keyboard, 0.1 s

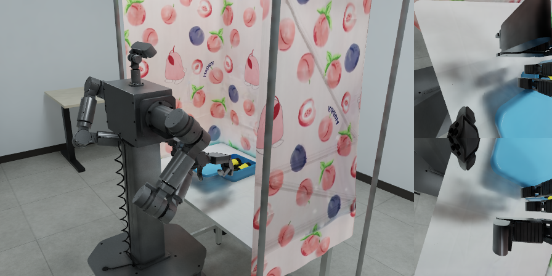R 32 770 1579, -13 99 8, -93 -10 -35, 119, tips -60 -28 152, -94 -157 147, -78 -189 143, -6 -90 63. L -126 776 1782, -6 98 -20, 69 19 70, 119, tips -62 50 146, -85 176 130, -70 213 122, -11 105 32. Camera 874, 0 34 94, 100 0 0

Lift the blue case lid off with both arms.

R> a4 f4 s7 k1 l1 z5 L> a3 f4 s4 e1 z5
